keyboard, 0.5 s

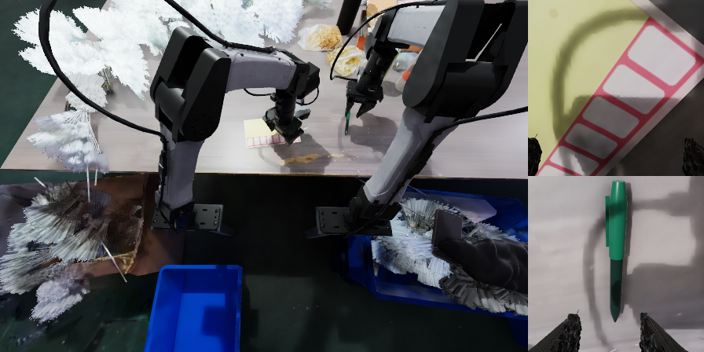R 289 495 425, -4 99 -15, 97 -1 -26, 36. L 45 528 362, -2 100 -1, 65 0 -76, 84. Camera 555, -3 93 37, 100 3 0

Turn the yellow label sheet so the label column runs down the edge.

R> f8 s3 k3 j1 x5 L> a1 f12 s3 k2 q4 j1 x1
